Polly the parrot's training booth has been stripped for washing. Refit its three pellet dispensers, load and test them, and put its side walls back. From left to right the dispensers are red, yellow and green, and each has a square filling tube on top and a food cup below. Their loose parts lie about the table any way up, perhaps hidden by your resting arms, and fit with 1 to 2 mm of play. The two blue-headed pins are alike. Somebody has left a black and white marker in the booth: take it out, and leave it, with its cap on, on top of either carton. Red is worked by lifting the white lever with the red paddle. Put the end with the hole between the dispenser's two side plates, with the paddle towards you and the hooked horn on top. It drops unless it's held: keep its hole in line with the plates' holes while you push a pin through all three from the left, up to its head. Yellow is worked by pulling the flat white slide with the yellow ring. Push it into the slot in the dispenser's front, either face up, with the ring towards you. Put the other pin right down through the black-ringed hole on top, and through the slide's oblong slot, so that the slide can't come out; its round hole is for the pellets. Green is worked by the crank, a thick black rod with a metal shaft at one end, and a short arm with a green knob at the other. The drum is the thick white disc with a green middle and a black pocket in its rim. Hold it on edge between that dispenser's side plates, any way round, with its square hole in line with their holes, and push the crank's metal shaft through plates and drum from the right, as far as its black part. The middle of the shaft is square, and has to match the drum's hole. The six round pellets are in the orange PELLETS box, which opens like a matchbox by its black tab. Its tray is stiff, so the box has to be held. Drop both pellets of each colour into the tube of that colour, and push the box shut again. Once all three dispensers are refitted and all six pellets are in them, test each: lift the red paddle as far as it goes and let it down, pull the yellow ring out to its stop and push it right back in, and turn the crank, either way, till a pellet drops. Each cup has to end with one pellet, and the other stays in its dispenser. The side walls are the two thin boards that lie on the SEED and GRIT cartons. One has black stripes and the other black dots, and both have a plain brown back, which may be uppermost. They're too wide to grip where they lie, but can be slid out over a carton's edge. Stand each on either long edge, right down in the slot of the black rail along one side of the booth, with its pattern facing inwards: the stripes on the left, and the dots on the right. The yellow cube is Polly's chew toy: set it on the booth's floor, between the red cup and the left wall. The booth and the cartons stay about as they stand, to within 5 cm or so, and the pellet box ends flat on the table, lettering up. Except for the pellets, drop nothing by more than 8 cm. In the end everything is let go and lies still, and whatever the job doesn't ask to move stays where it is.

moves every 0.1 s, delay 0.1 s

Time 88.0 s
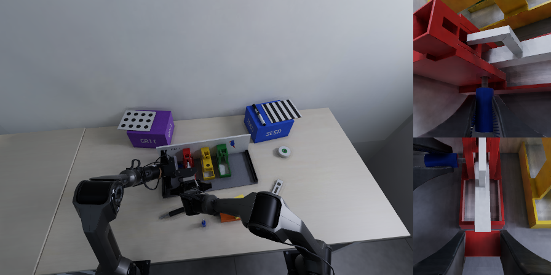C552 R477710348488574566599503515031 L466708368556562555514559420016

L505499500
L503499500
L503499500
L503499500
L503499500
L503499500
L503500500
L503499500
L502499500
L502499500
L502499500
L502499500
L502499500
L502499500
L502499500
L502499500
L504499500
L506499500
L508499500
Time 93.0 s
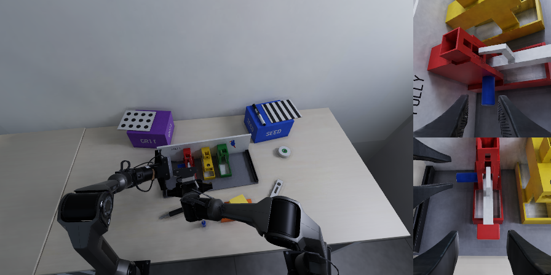C552 R477695341484571569598506517046 L463698362559559555514560421029

R506519494496501496500 L493505497
R505518495496501496500 L493505497
R505517495497501496500 L493505497
R504516496497501497500 L493505497
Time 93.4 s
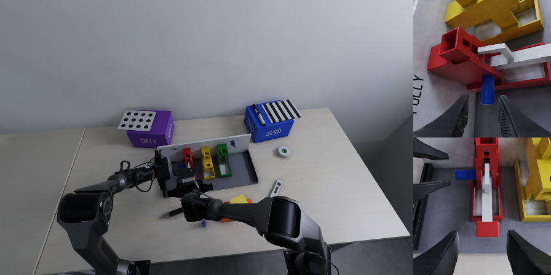C552 R477695341485572568599506516046 L463698361559559555514560421029

R504516496497501497500 L493505497
R504516496497501497500 L493505497
R504516496498501497500 L493505497
R504515496498501497500 L494504498
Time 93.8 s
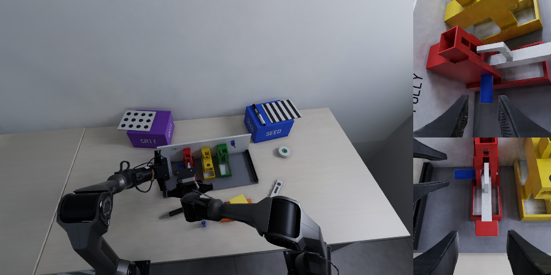C552 R477695341485572568599506516046 L462698361558560555514559420029

R504516496497501497500 L496503499
R504515497498500497500 L498502500
R504515497498500497500
R504515497497501497500
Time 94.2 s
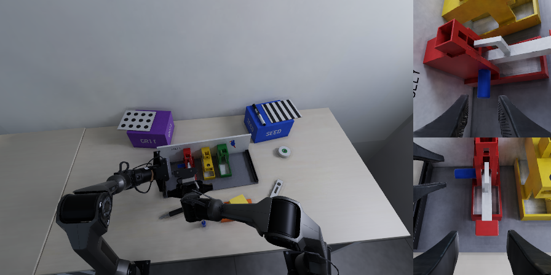C552 R477696340485572568599506516046 L461699361558561555514559420029

R503515497498501497500
R503514497498501497500
R503514497498501497500
R503514497498500497500
R503514497498500497500
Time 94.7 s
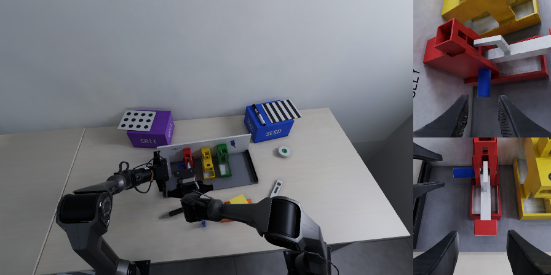C552 R478696340485572568599505516046 L461699361557561555514559420029

R503514497498501497500
R503514497498501497500
R503514497498501497500
R502514497498500498500
R502514497498500498500
R502513497498500498500
R502512498498500498500
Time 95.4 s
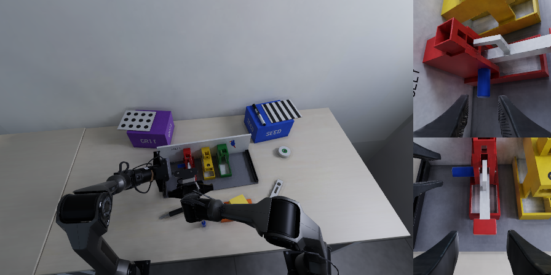C552 R478696340486572568599505516046 L461699361557561555514559420029

R502512498498500498500
R502512498
R502512498
R502512498
R501510498
R501507498
R500503499
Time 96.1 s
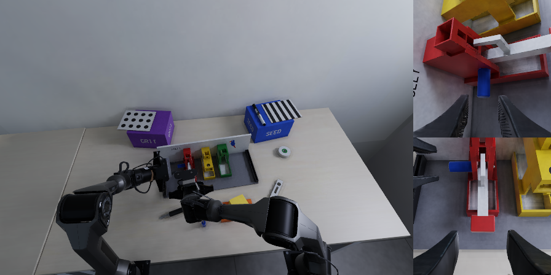C552 R479699340487573567599503516046 L461699361557561555514559420029

hold
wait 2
R510498498 L502492506503498500500
R521495498500501500500 L505483513506496501500
R541488498500503500500 L510465522510492501508
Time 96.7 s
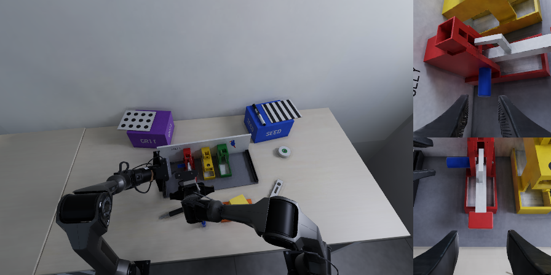C552 R481700339488574566599502516046 L460698362556561557515560421029

R555479499502505501500 L517449529513489501508
R569474501503506501500 L529439534512483498515
R576472501503506501500 L538436535509477496512
R579472500503506501500 L540451523503478494514
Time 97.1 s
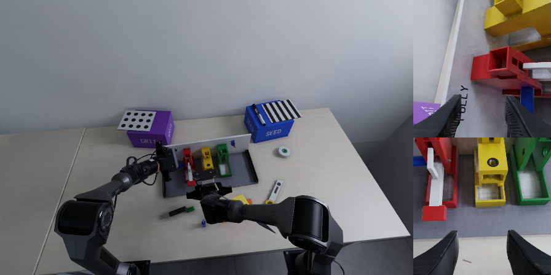C552 R502694338492574567600502510046 L468683372544554572525569432047

R579473500503506501500 L537465511498480493509
R579474499503505500500 L535478498493484492508
R579474499503504499500 L537483490490486492505
R580474498503504499500 L537486484489489492509
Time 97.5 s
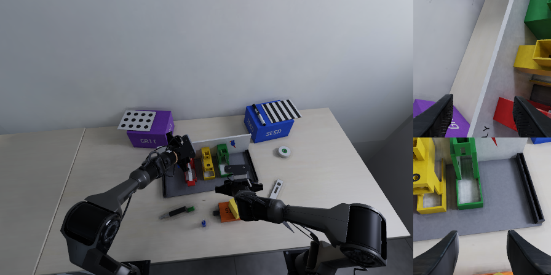C552 R529685338496573569600503502046 L480676374532555577542564436059

R553483498502503499500 L530488484490494494507
R552484497501503499500 L533491478489496495500
R560482497501504499500 L542493463484497494507
R575479496501505499500 L552493450481497493507
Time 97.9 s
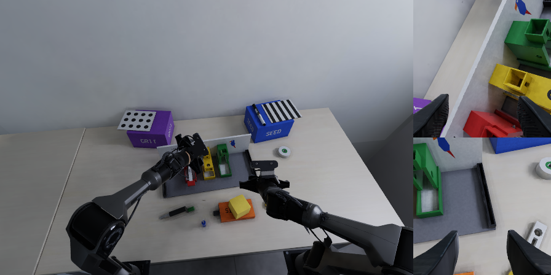C552 R550679338501572570600502497046 L491676367530565570549552431069

R572480495501504499500 L554495439477499493509
R564482495502502499500 L551496434477501495507
R554483496502501499500 L546502431476503497508
R549484497502501499500 L543508430476504499505
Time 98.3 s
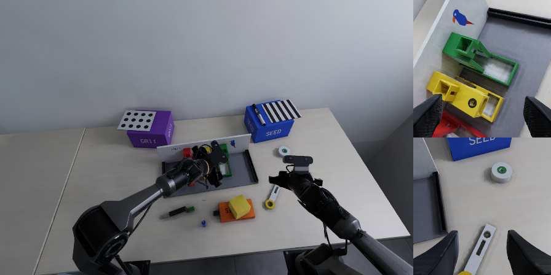C552 R574674337506572569599502489046 L508678347533580550552529420080

R543484498 L538516434476505502506
R539482500503500500500 L533522438477505504505
R528481503505500499500 L525521448481504505505
R519483504505500499500 L520516456485504504500
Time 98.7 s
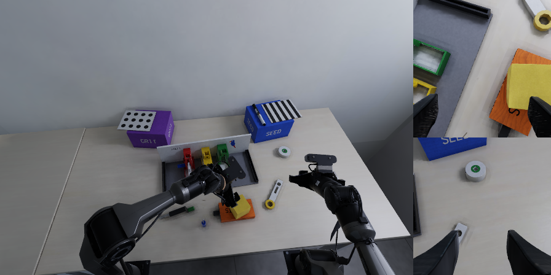C552 R587672336507573568599502487046 L519685327532591526547509412087

R511486504504500499500 L514508470490503503500
R506489504504500499500 L511503479493502501500
R502491503503499499500 L508499489497501500500
R502492503 L507497495
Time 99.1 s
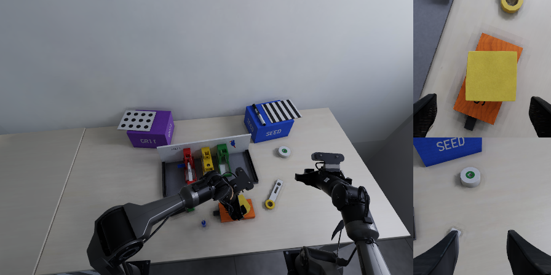C552 R589671337507572569599502488046 L522689319530594516544501410088

R502492502 L506496498
R502493502 L505496499
R502493502 L505496499
R502493502 L505496499
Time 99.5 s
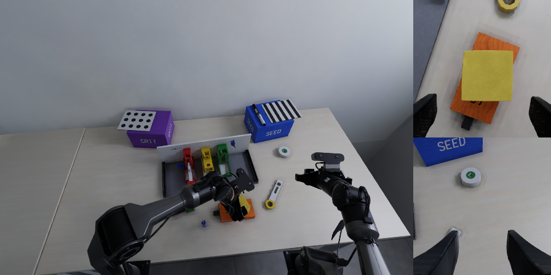C552 R589670337507572569599502489046 L522689319530594516544501410088

R501493502 L505496499
R501493502 L505496499
R501493502 L505496499
R501493502 L504497499
